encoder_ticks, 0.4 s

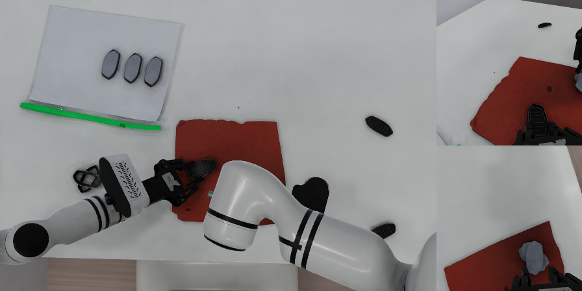R joints 49 93 -144 -95 57 78 177, 252 -146 56, 0 0 -100, -97 24 0, 31. L joints -49 -99 0 -81 29 20 81, 297 -20 22, 35 -59 -73, -86 -51 0, 29. Camera 282 -191 843, 9 14 -99, 3 -99 -14
2608,3108,405,967,2699,2933,4057,31,1487,926,2046,1127,2382,2272,2972,29

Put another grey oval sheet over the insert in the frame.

2595,3106,399,959,2685,2928,4060,33,1487,926,2046,1127,2382,2272,2972,19
